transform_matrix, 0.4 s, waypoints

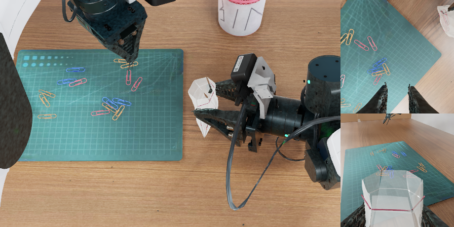R 369 -17 70, 32 93 -19, 94 -33 -2, 48. L 412 103 143, -7 -22 -97, -75 -64 19, 22. Camera -22 7 715, 50 5 -87, 4 -100 -3
right matrix: 0.084 0.943 0.321 0.369 0.168 -0.331 0.929 -0.017 0.982 -0.024 -0.186 0.070; gripper: 0.048
left matrix: 0.663 -0.746 -0.066 0.412 -0.739 -0.638 -0.216 0.103 0.119 0.192 -0.974 0.143; gripper: 0.022

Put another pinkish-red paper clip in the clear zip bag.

right matrix: 0.084 0.943 0.322 0.369 0.168 -0.332 0.928 -0.017 0.982 -0.024 -0.187 0.070; gripper: 0.043
left matrix: 0.307 -0.951 -0.037 0.439 -0.951 -0.305 -0.053 0.190 0.039 0.051 -0.998 0.074
